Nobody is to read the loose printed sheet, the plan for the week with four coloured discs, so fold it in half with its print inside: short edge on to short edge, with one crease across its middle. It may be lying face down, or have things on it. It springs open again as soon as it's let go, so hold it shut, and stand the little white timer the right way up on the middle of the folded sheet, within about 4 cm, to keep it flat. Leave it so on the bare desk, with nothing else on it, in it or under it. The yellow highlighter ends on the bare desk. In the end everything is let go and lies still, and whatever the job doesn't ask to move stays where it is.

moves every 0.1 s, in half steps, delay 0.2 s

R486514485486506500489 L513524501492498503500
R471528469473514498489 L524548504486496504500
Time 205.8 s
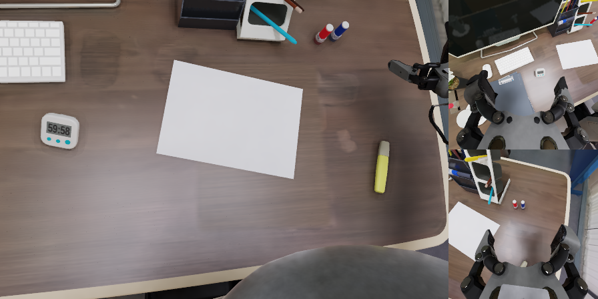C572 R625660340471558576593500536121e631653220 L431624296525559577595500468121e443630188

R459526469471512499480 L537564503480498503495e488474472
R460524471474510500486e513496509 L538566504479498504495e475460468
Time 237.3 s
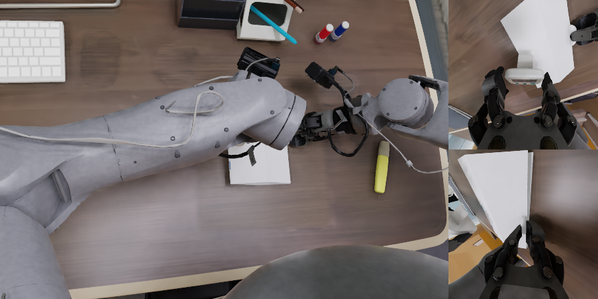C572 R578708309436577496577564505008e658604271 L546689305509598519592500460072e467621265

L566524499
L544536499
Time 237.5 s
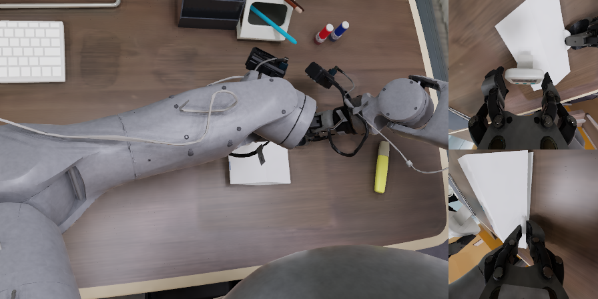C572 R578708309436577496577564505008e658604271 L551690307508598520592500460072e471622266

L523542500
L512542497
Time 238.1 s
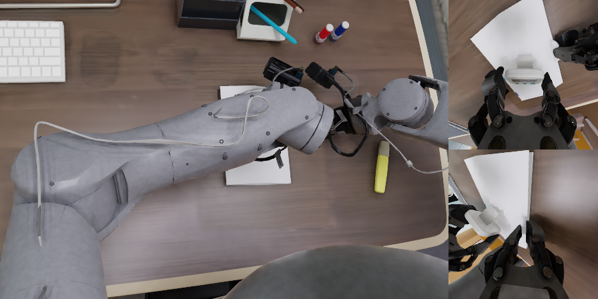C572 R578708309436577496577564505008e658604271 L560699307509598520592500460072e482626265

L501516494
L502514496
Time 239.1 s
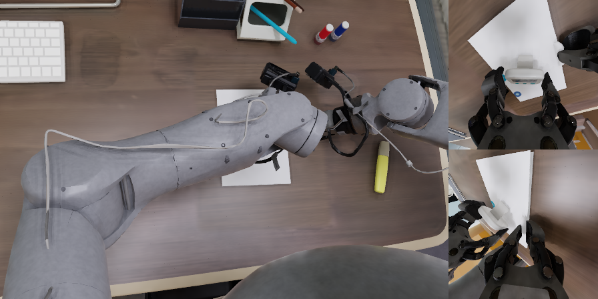C572 R578708309436577496577564505008e658604271 L560705307508598520592500461072e483628263

L501502497498502501514
hold
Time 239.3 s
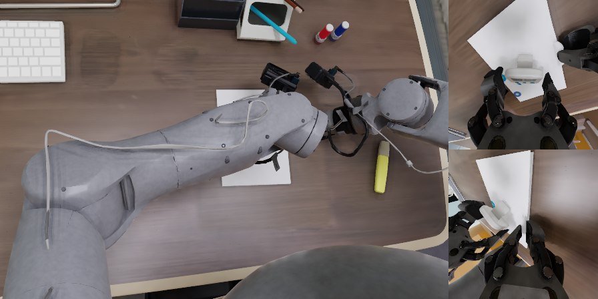C572 R578708309436577496577564505008e658604271 L560705307508598520592500460080e483628263

hold
hold
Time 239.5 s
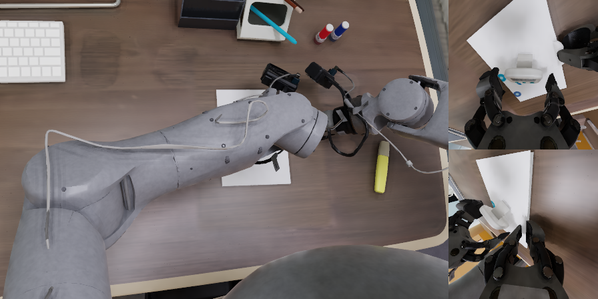C572 R578708309436577496577564505008e658604271 L560705307508598519592500460088e483628263

hold
hold
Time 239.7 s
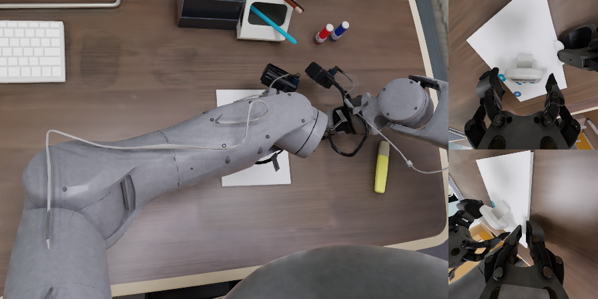C572 R578708309436577496577564505008e658604271 L560705307508598519592500460089e484628263

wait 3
R500500500500500500518 L497476495
R500500500500500500518 L494450490
R517474501500500500514 L491424489
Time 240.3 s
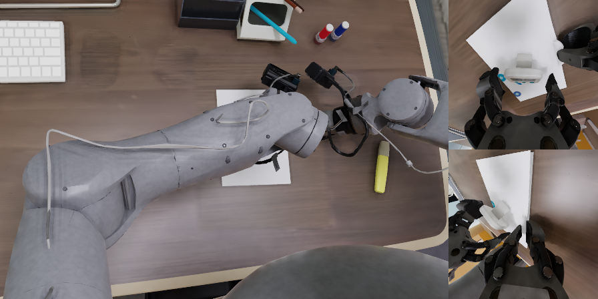C572 R578708309436577496577564505009e658604271 L560705306508598519591500460089e483627263

R534448502 L485410488
R549418507 L469410489
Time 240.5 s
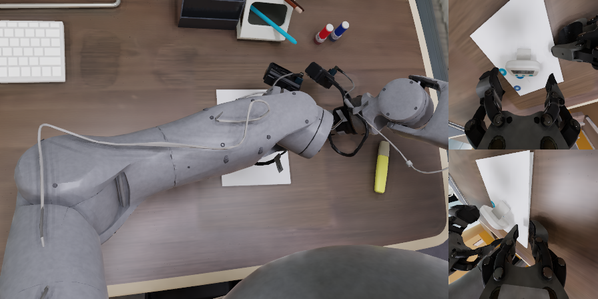C572 R579707308436577496577564505023e659603271 L559699304508598518591500460089e481625265

R555404508 L455414488
R550402509 L446428489
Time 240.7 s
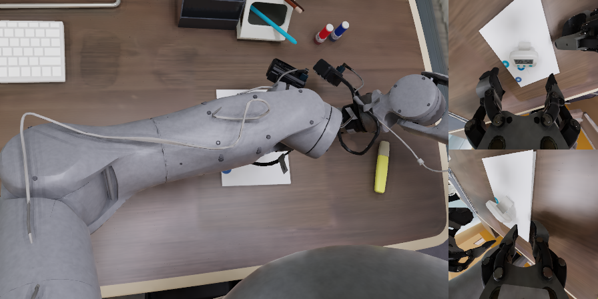C572 R582701308436577495577564505024e662600268 L558690303508598518591500459089e477622267

R544408510e543474445 L450436491
R524446508e524490464 L467464497
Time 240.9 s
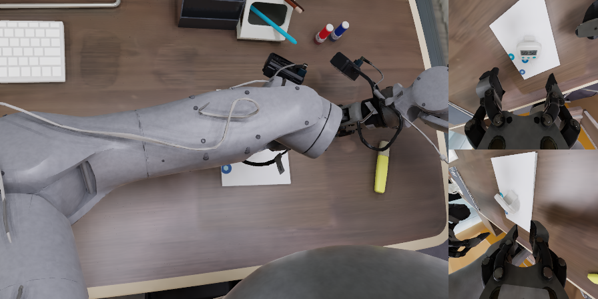C572 R587692308436577495577564505024e667595264 L553682301508598518591500459089e472618268

R510480508 L489486502e484480505
R504502495 Le494488506
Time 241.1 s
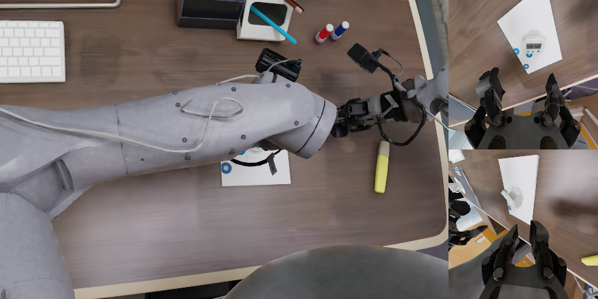C572 R590684309436577496577564505024e670593260 L548677300508598519591500459089e467615269

R503502498 L497500502
R503502498
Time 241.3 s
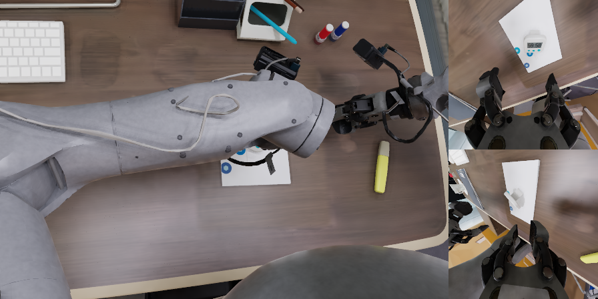C572 R591683310436577496576564505024e671593258 L548676300508598518591500459089e466614269

R503502498
hold
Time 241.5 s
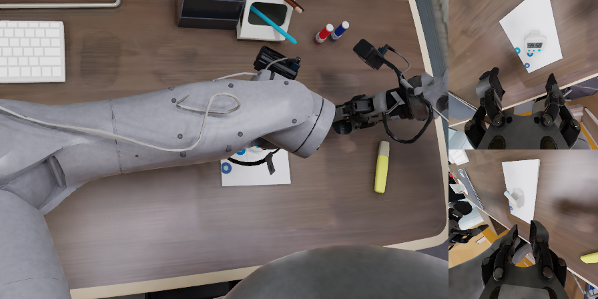C572 R591683310436577496576564505024e671593258 L548676300508598519591500459089e466613269

hold
hold
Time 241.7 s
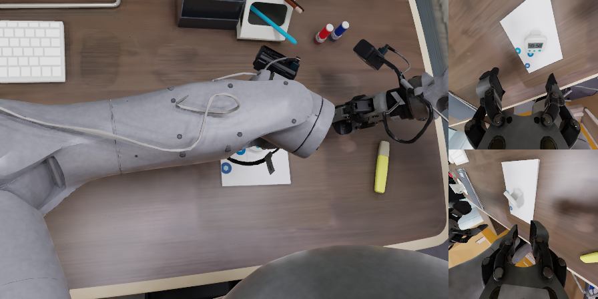C572 R591683310436577496577564505024e671593258 L548676300508598519591500459089e466613269

hold
hold
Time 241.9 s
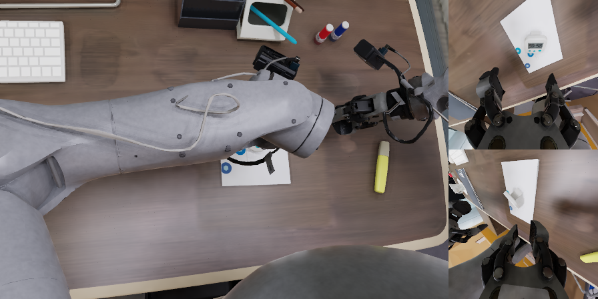C572 R591683310436577496577564505024e671593258 L548676300508598519591500460089e466613269

hold
hold
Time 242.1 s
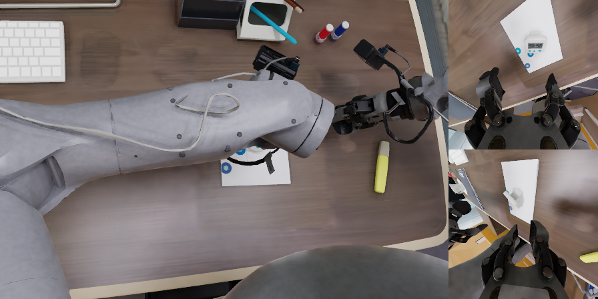C572 R591683310436577496577564505024e671593258 L548676300508598519591500460089e466613269

hold
hold
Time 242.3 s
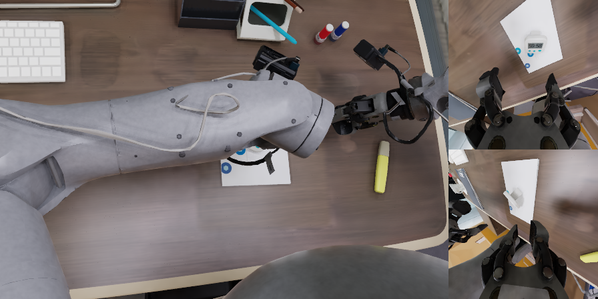C572 R591683310436577496577564505024e671593258 L548676300508598519591500460089e466613269

hold
hold
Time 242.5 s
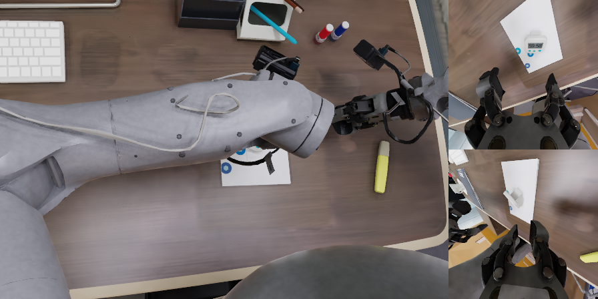C572 R591683310436577496577564505024e671593258 L548676300508598519591500460089e465613269

hold
hold
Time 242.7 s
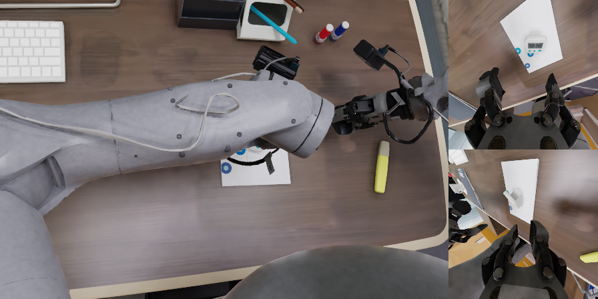C572 R591683310436577496577564505024e671593258 L548676300508598519591500460089e465613269

hold
hold
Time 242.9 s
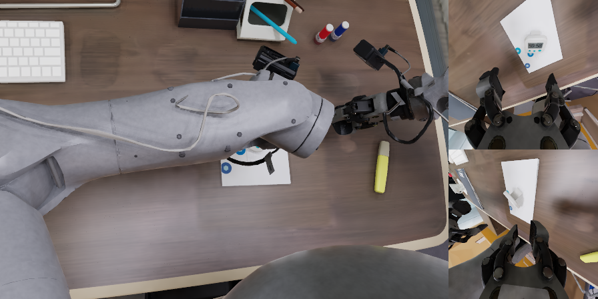C572 R591683310436577496577564505024e671593258 L548676300508598519591500460089e465613269

done
